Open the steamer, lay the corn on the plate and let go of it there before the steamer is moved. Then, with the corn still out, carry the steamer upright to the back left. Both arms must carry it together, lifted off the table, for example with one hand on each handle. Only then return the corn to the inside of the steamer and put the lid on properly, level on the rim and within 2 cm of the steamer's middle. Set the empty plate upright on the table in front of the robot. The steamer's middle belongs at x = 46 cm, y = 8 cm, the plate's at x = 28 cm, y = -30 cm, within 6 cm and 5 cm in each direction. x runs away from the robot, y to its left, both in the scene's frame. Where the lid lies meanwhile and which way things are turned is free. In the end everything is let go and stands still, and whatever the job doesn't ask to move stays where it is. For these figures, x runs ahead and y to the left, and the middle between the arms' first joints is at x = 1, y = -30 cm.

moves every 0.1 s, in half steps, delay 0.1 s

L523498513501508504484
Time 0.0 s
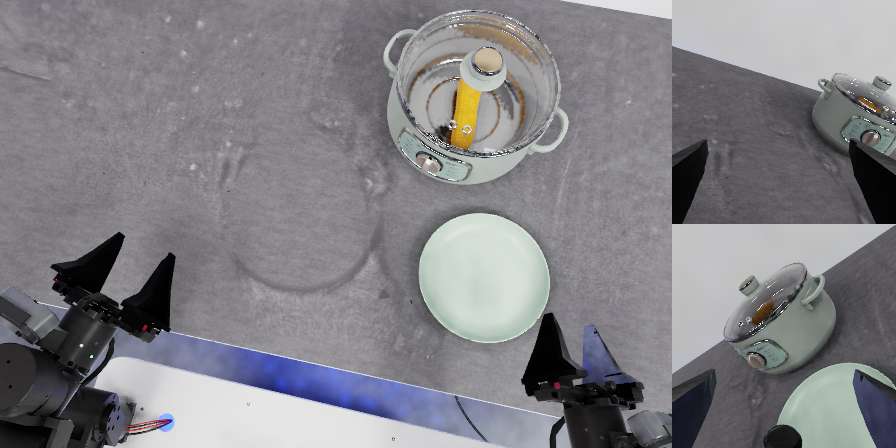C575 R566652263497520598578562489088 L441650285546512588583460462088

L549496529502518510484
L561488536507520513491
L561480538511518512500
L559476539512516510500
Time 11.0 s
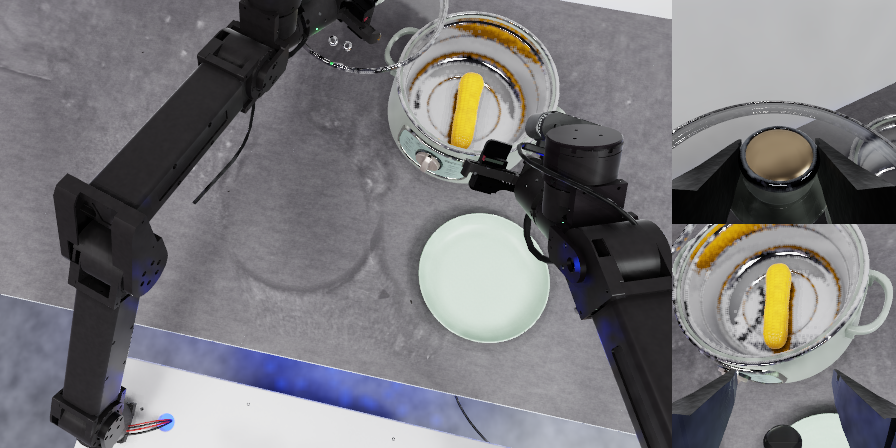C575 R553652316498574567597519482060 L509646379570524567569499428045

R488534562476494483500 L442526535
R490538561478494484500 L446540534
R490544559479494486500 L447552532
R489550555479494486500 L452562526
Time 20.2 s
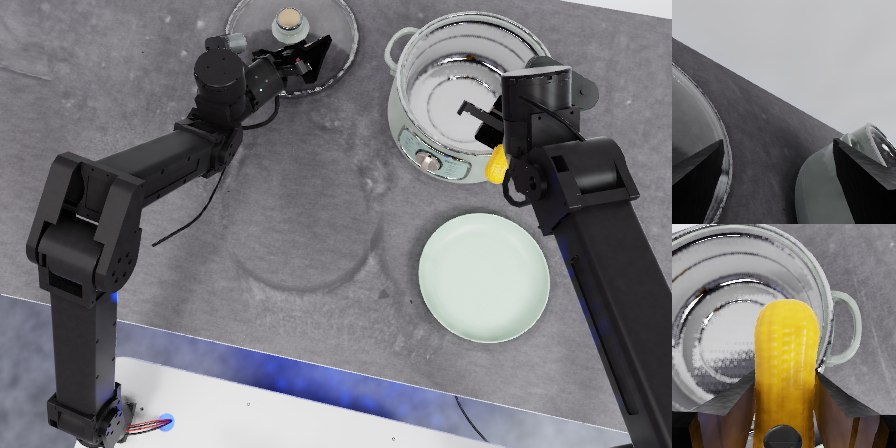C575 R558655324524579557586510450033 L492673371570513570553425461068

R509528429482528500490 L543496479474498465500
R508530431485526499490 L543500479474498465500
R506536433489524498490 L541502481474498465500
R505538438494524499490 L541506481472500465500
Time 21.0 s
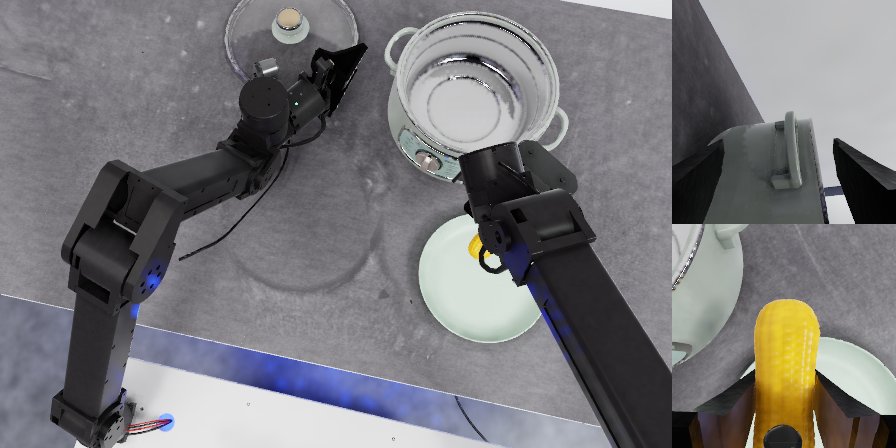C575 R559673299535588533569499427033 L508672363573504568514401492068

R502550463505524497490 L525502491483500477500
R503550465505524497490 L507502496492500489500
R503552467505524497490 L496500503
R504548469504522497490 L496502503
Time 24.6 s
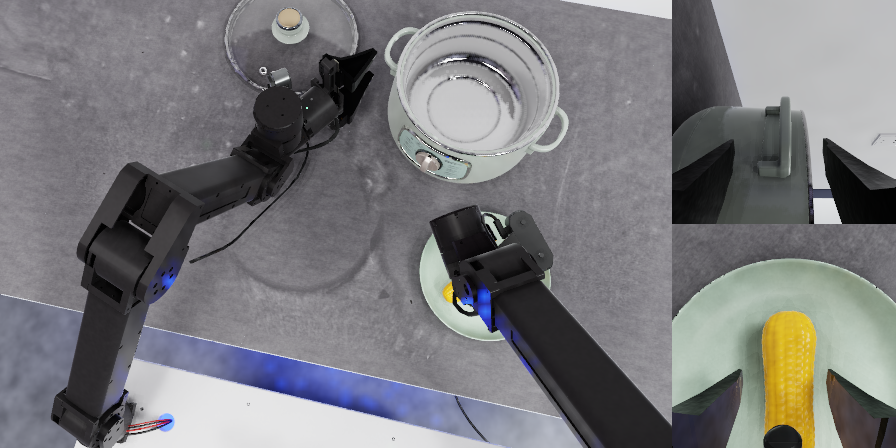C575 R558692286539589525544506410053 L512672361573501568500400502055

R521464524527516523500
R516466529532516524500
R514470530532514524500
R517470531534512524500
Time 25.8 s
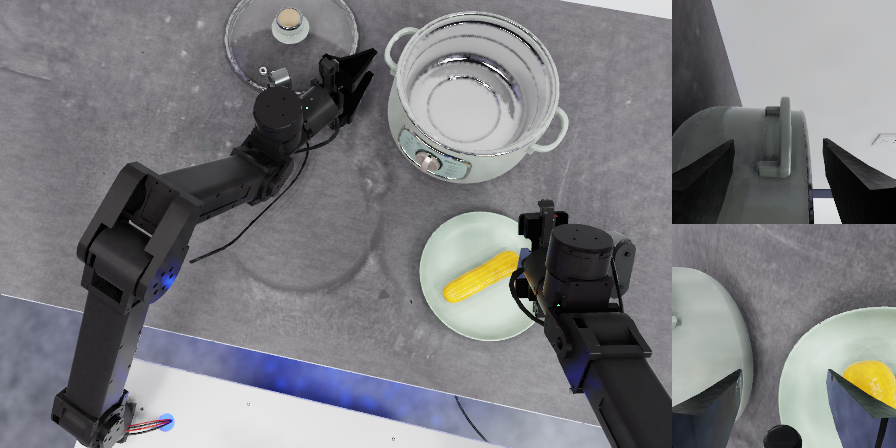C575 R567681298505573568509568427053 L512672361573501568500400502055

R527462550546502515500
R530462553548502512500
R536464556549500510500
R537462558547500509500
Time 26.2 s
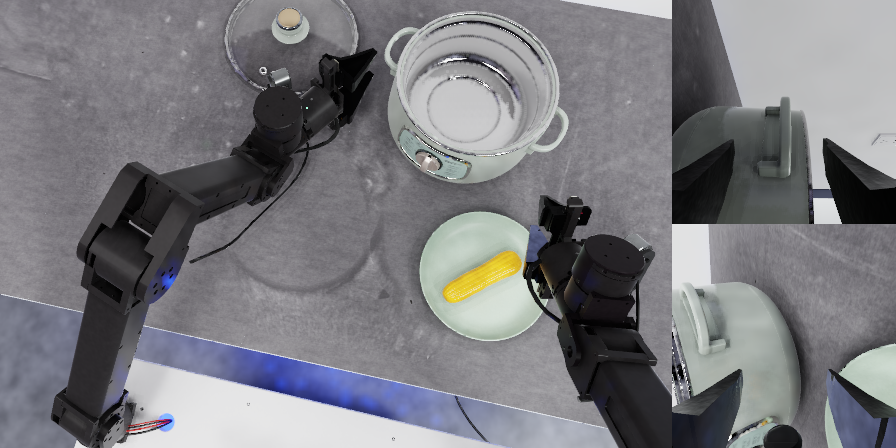C575 R572678305499554584500584446053 L512672361573501568500400502055

R527466541533500503500
R520468535531498500500
R522472534531498500500
R525476532529500500500
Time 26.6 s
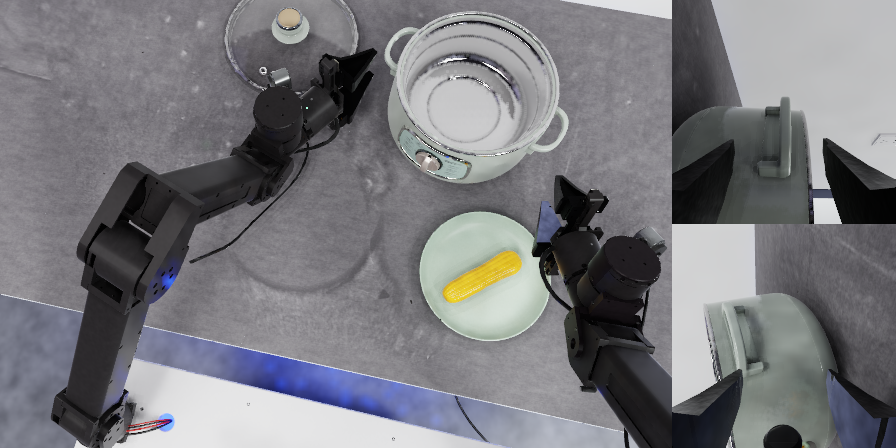C575 R577677313495536593497593464053 L512672361573501568500400502055

R520472528524500499500
R512472520518500498500
R512474516520498498500
R513478516522498497500
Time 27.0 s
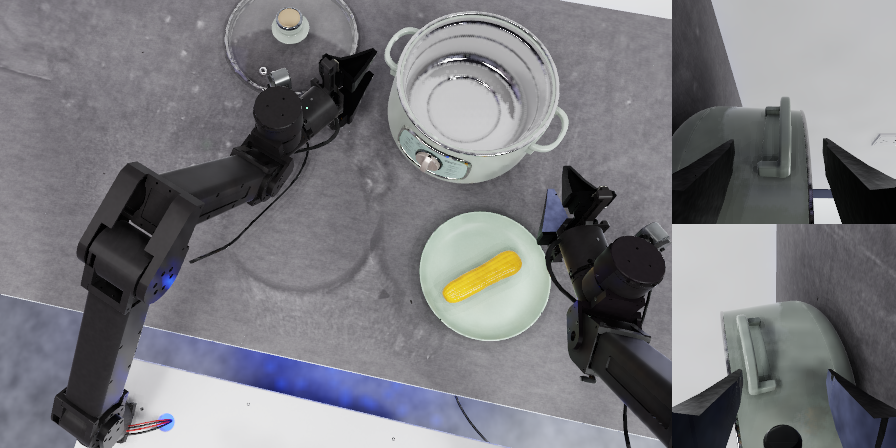C575 R579676316493528596496596472053 L512672361573501568500400502055

R516478517526498497500
R514478518526496497500
R511474512522498497500
R508472511528494496500
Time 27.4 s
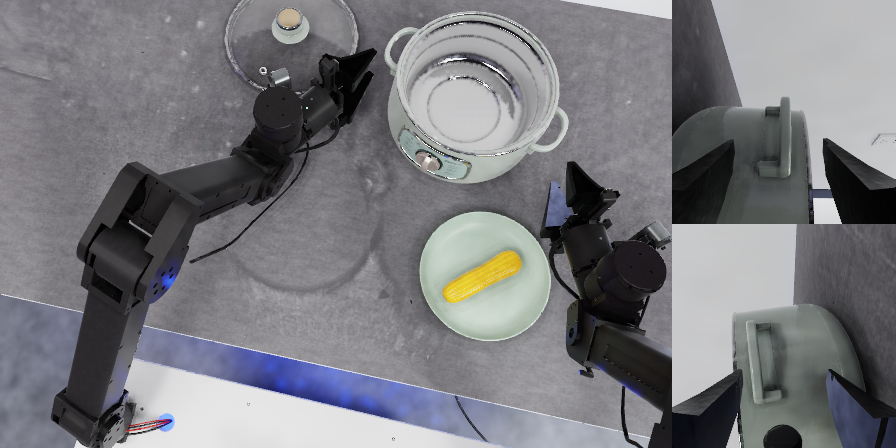C575 R581676319490518598497598482053 L512672361573501568500400502055

R506474511537490492500
R508478507529492494500
R503474504518498496500
R503472504511502496500
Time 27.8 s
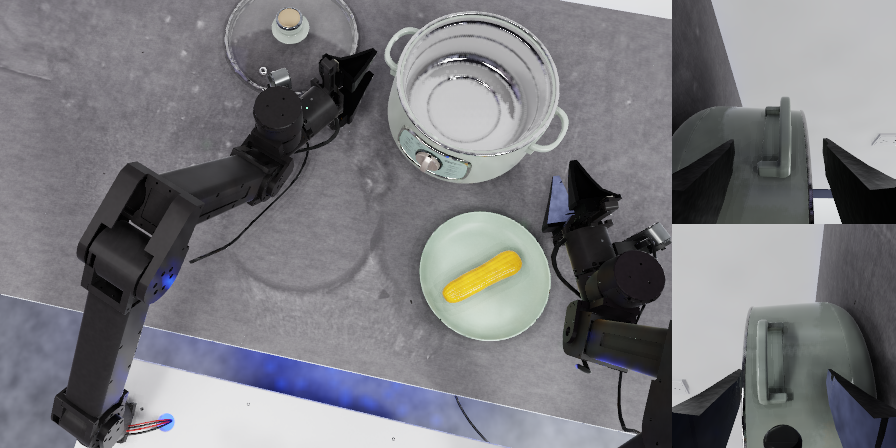C575 R581675320485505599499600495053 L512672361573501568500400502055

R505484503507502496500
R505486503505502497500
R504486501505502497500
R502490502
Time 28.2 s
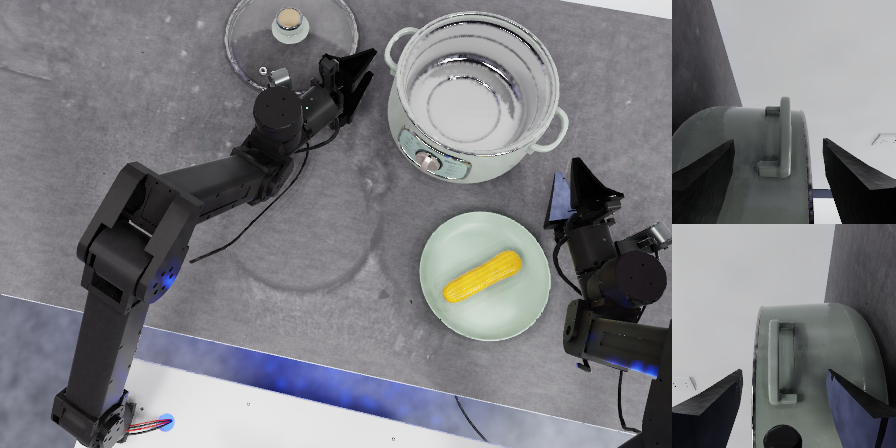C575 R581673320485502599499600498053 L512672361573501568500400502055

R502494502
hold
hold
hold
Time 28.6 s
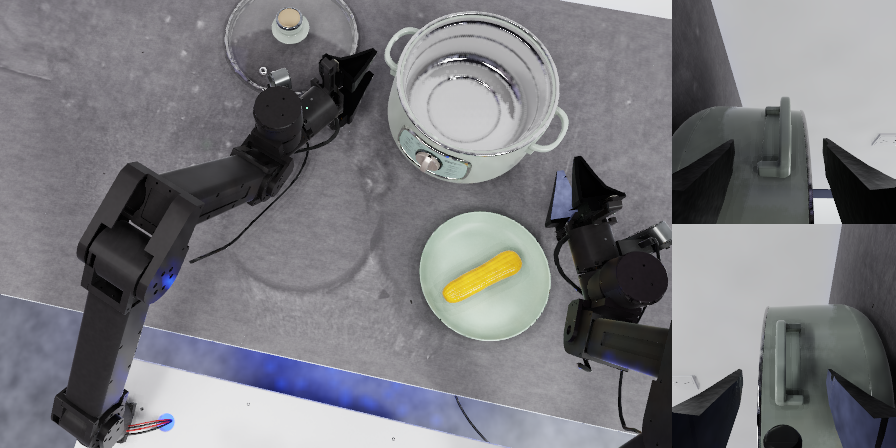C575 R582672320485501599500600499053 L512672361573501568500400502055

R499496523500500500480 L518496517500500500480
R495494542500500500480 L531492530500500500480
R494502538498500500489 L527498523498500502489
R494510530 L524508517
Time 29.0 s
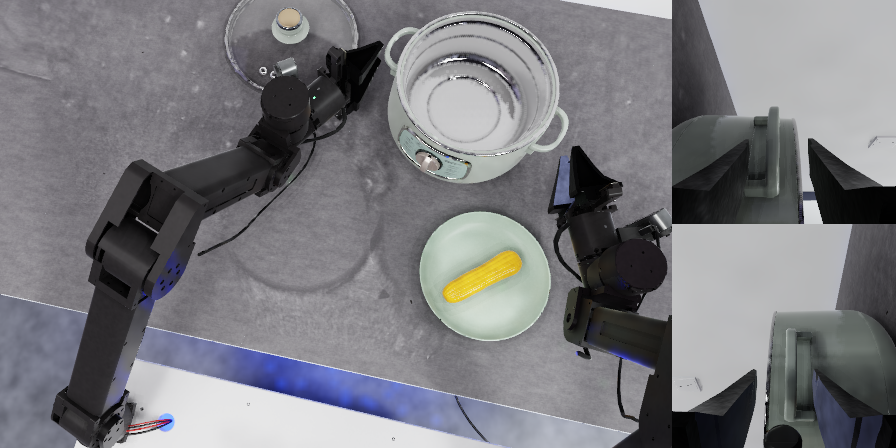C575 R581671325485499599501600501034 L516670365573500568499400500036

R496508528 L525508519
R498506527 L522508518
R497508523 L519508512
R498508519 L516508509
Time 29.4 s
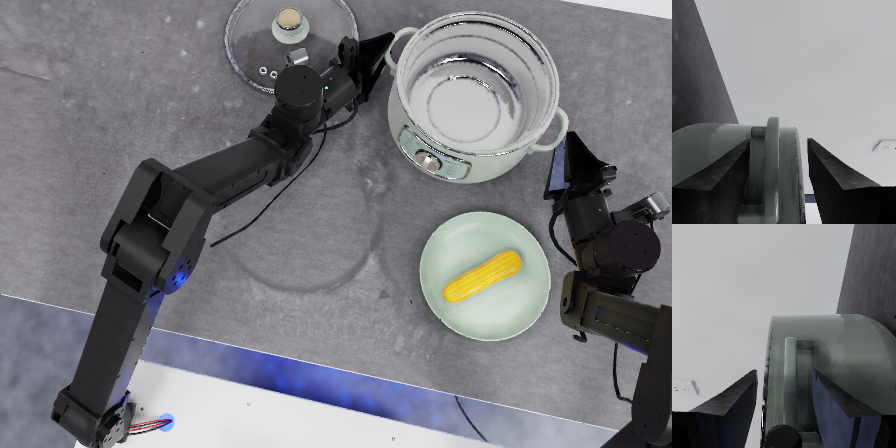C575 R580671330485499599501600501034 L520670369573500568500400501035

R498508511 L511508504
R498508509 L511506504
R499508513 L512506508
R497506515 L514506509
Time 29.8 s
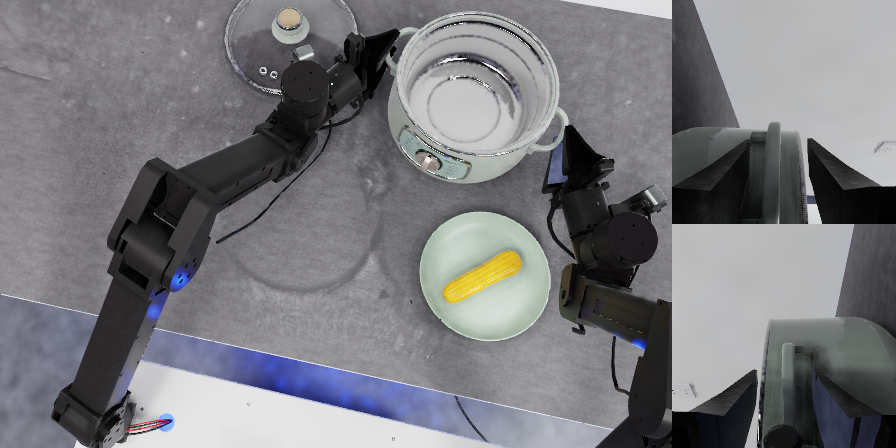C575 R580671333486500599501600500034 L521670370573501568500400501035

R497506515 L514508507
R498506509 L509508502
R498508502 L504508499
R498508500 L502506500
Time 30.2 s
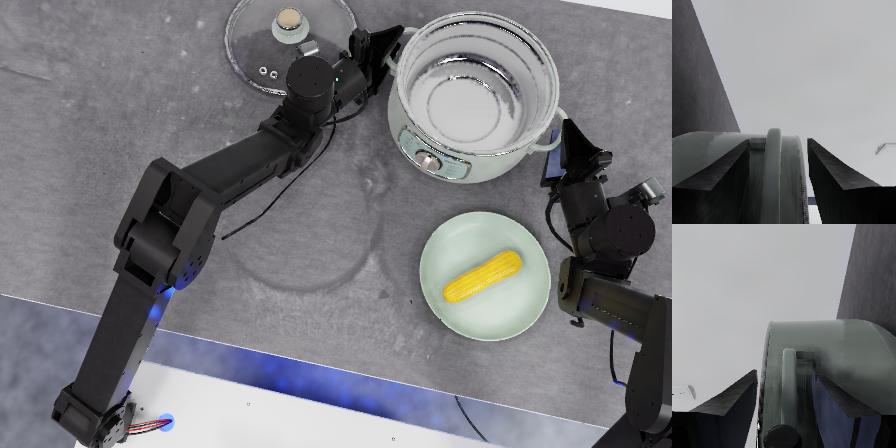C575 R580671335485500599501600500034 L523671372573501568500400501035

R498506500 L502506500
R500506500 L502506500
R500506500 L502506500
R500506500 L502504498
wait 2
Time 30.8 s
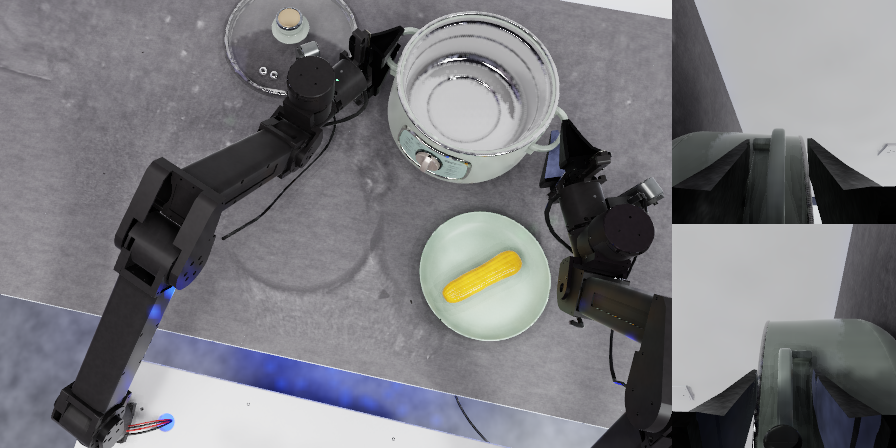C575 R580672335486501599500600500034 L523671372573502568501400501035

hold
hold
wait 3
R500500500500500500466 L500498500500500500465
R498498500500500500466 L500498500500500500465
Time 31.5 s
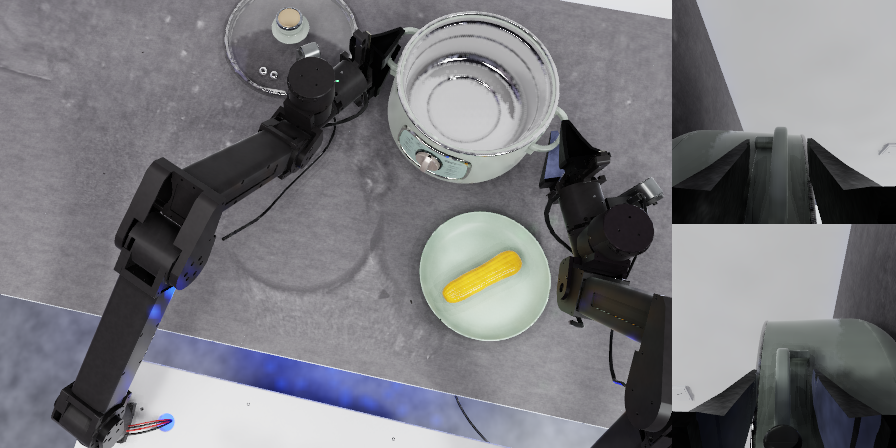C575 R580672335486501599500600499027 L523672372573502568501400502028

R498498500500500500480 L500500500500500500480
R500502500498500500492 L500498500500500500492
R500502500498500500492 L500498500500500500492
R500502500498500500492 L500498500500500500492
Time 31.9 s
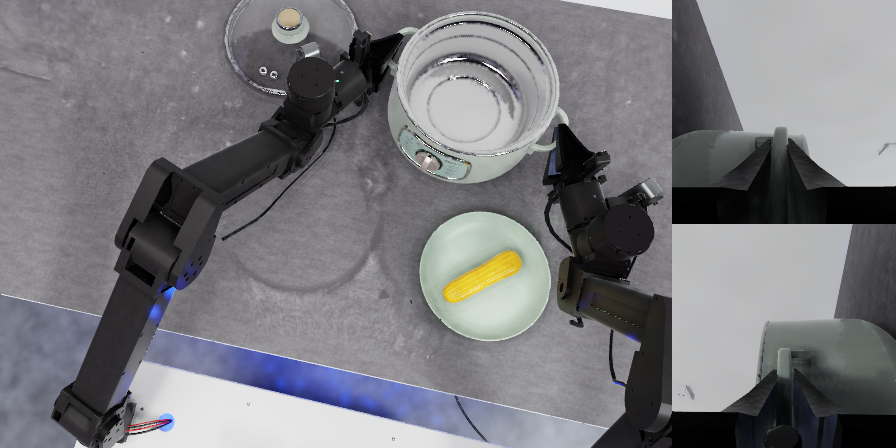C575 R580672335486501599500600499009 L523672372573502568501400502009

R500482500 L500480500
R500464500 L500462500
R500438500 L500438500
R500412502508500500491 L500412502
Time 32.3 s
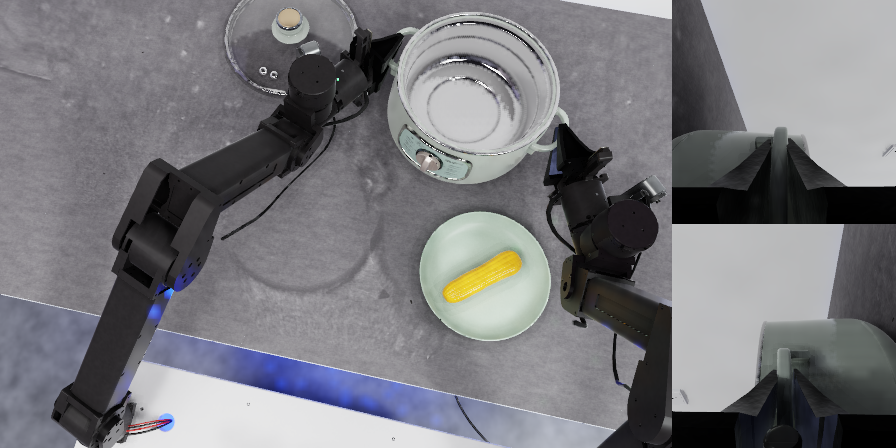C575 R580671335486506599499600494009 L523671371573506568503400505009

R501388504514500497491 L501386504509500494492
R501368506522500495491 L499364504514500491492
R502378508527500494491 L499370506519498486492
R502400508529500494492 L499392506521498485492
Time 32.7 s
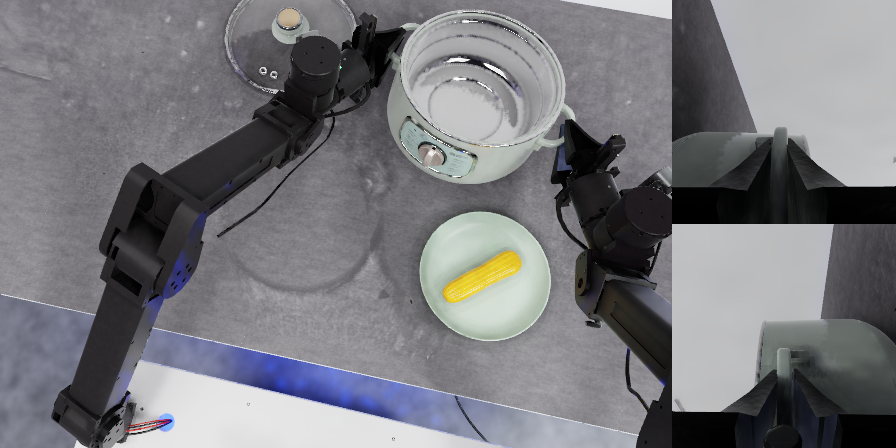C575 R580663334486512598497599487009 L524664371573513567507401510009

R502426508525500495492 L499420504519500486492
R501434506523500495492 L499428504518500486492
R501430506525500495492 L499424504519500486492
R502430508525500495492 L499424504519500486492
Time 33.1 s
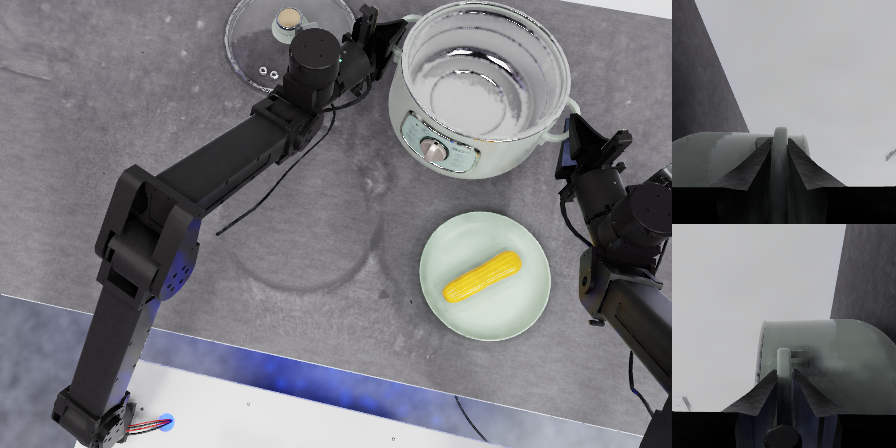C575 R580662334486512598497599487009 L524663371573512567507401510009

R501434506523500495492 L499428504518500486492
R501444504522500495492 L498440502514500489492
R500462502514500497492 L498462500509500492492
R500482502508500498492 L500488500
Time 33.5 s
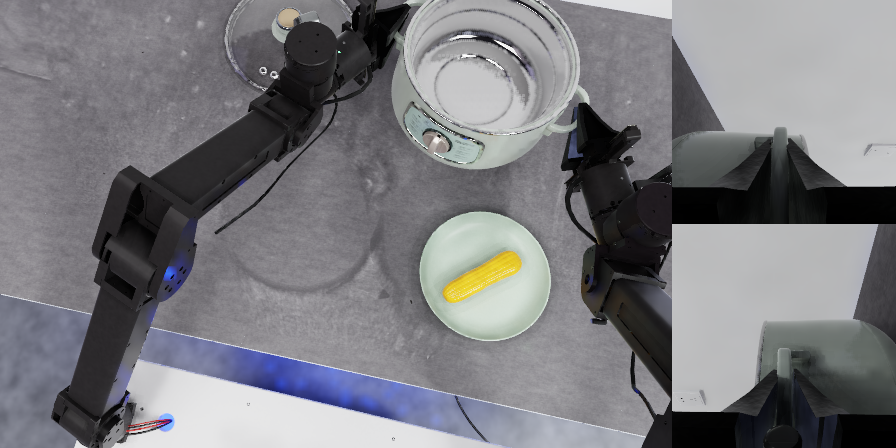C575 R580655335486504599500600496009 L523654372573503568502400502009

hold
L500506500
L500504500
L500506500
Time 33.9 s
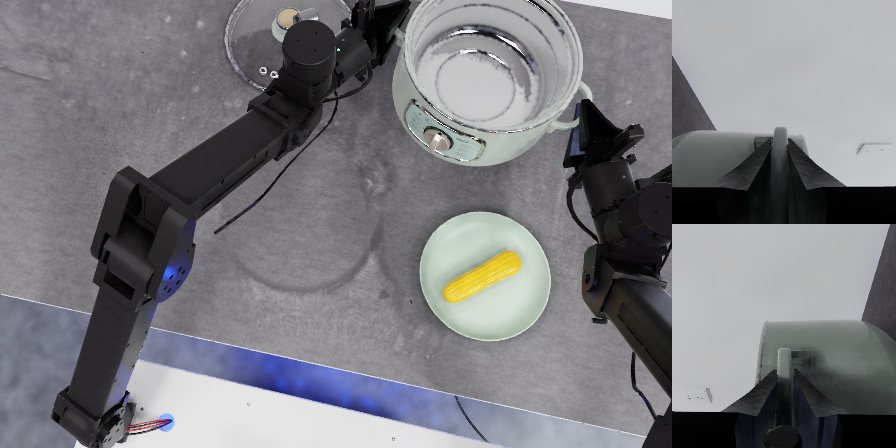C575 R580654335486502599500600498009 L523653372573502568501400502009

R486500501 L485506499
R473500499 L473504498
R449502499500498500492 L447504499
R434498498 L432500498500498502492
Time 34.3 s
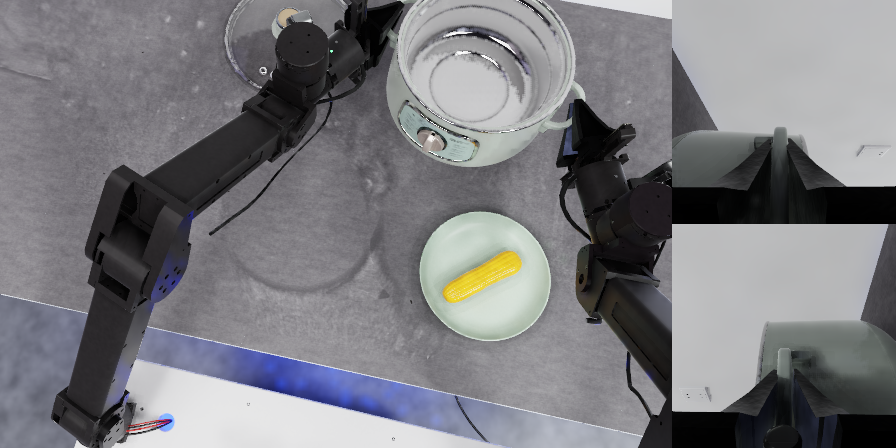C575 R576654335486502599500600498009 L520654372573502568501400503009

R426494497 L423496496
R426494497 L423494496
R428496497502498498492 L425496495
R428498497 L427498493502498500492
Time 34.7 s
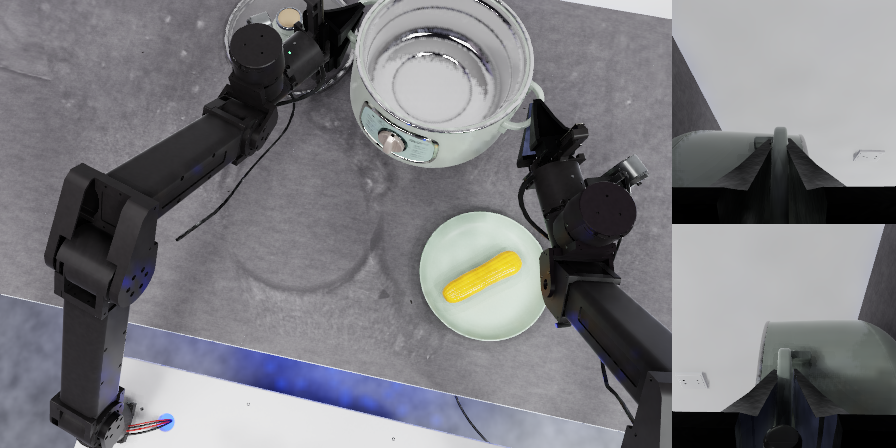C575 R562654335485502599499600498009 L505654371572503569501400503009

R428498497 L425500493
R428500497 L425498493
R428500497500500498492 L425498495
R428500499 L425498495
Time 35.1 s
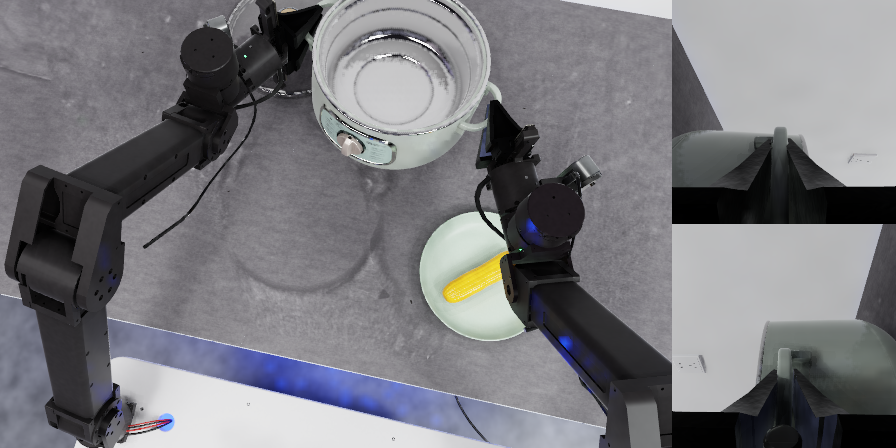C575 R548654334484502599500600498009 L491654370572502569500400503009

R428500499500498498492 L423498496502498502492
R426504499 L423502494
R429504501 L423504494
R429506501 L423504496500498502492
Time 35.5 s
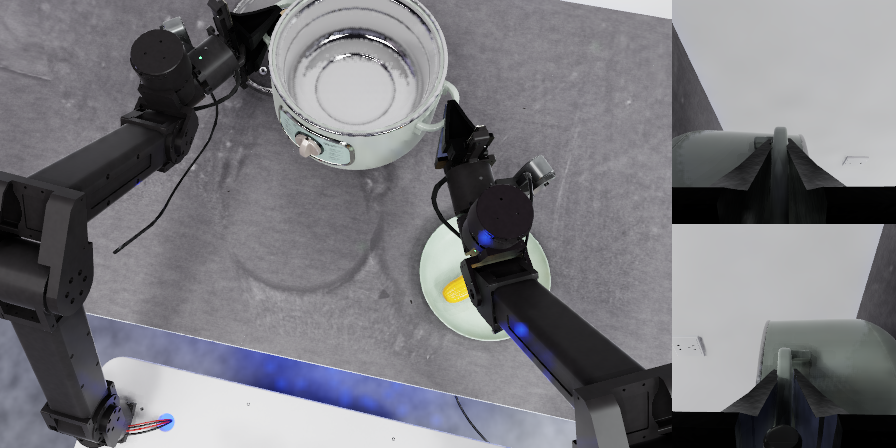C575 R534653334483501599500600499009 L476654370571502570500400502009

R429506501498498498492 L425504495
R429506501 L425504493
R428508499 L425506493500498500492
R428508499 L423506494
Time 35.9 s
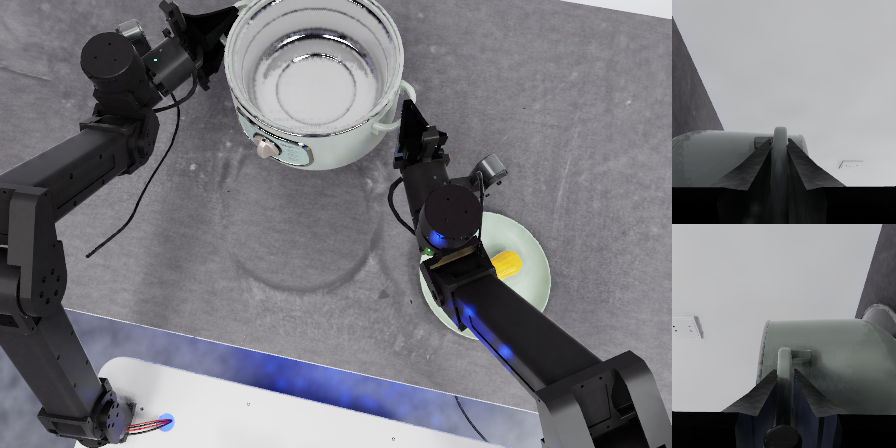C575 R519653334482501598500600499009 L461654369571501571500400502009

R428508499 L425506493
R428506499 L425504493498498502492
R428508499498498498492 L425504493
R429510501 L425508495
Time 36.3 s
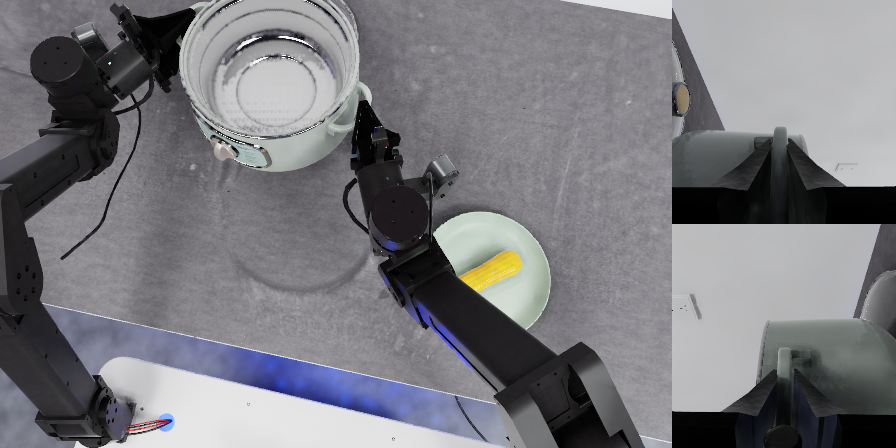C575 R505653334481500598500600500009 L446653369570501571499400501009

R429512501 L425512495496498501492
R428512499495500497492 L425514493
R426514499495500497492 L425516493
R428514499495500497492 L427516495496498499492
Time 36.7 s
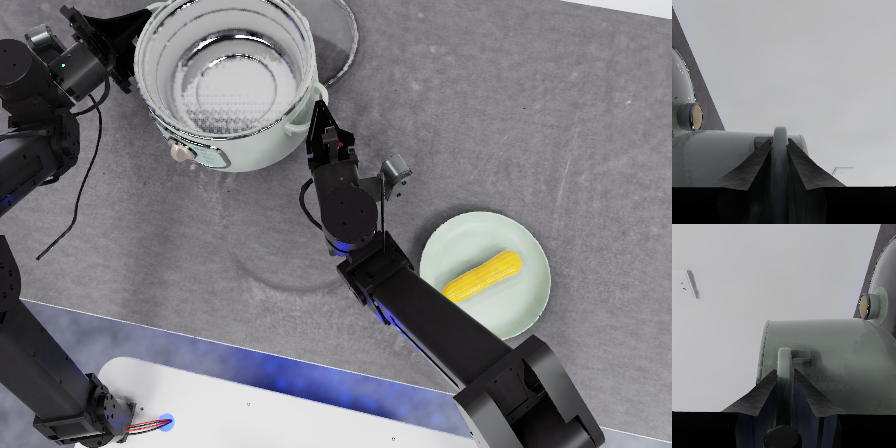C575 R490653334479499598500600501009 L431653368569500572500400501009

R428516499495500495492 L428518497
R428518499495500495492 L430520496
R428522499495500495492 L428524497
R428526499495500495492 L430528496496500499492
